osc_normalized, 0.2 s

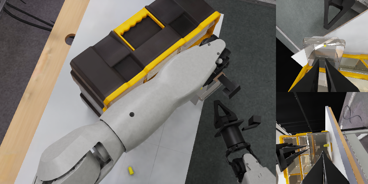R 466 -257 56, 100 3 -4, -5 9 -99, 0. L 540 -226 139, 15 -14 -98, -43 88 -19, 15. Camera 171 87 1077, 36 -10 -93, -27 -96 0

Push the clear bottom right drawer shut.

[0.062, 0.029, 0.002, 0.000, -0.014, 0.001, 1.00, -0.034, 0.059, 0.035, -0.013, -0.016, -0.011, 0.19]
